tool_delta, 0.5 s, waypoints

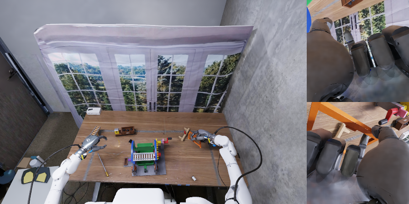R 285 1123 688, -73 66 -18, -26 -51 -82, 10, tips -67 -152 222, -66 -169 224, -35 -148 128, -15 -150 123, 1 -156 117. L -374 1076 631, 46 81 37, -4 -40 91, 30, tips -58 151 220, -57 190 221, -27 155 120, -5 155 118, 13 161 109. Camera 1312, -1 71 70, 100 1 0

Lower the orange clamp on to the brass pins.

R442512523489501497490t500500500m500500500 L500500500500500500499i500500500m500500500l500500500
